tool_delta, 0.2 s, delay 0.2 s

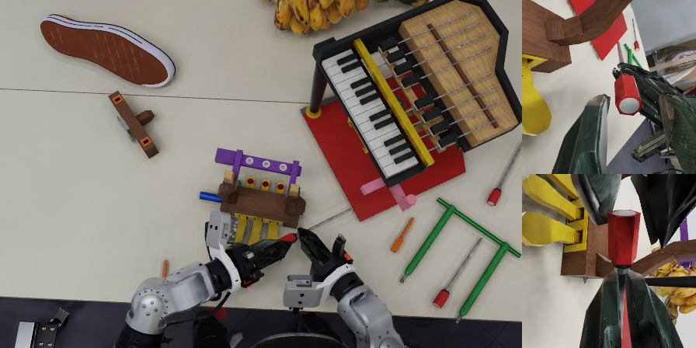R 69 847 171, -52 37 77, 5 -88 47, 4. L 34 833 152, 84 30 46, 45 -85 -27, 34. Camera 933, 0 95 31, 100 0 0

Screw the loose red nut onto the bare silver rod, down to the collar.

R505502499500501500496 L500498500501500500466
